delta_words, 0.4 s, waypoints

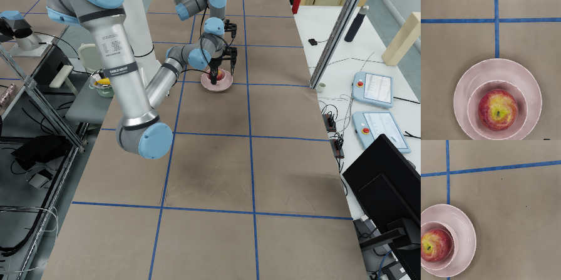R 17 787 921, 1 97 22, -6 22 -97, 87. L 31 812 1121, 0 100 0, -6 0 -100, 87. Camera 1004, 0 83 56, 100 0 0

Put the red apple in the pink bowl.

done
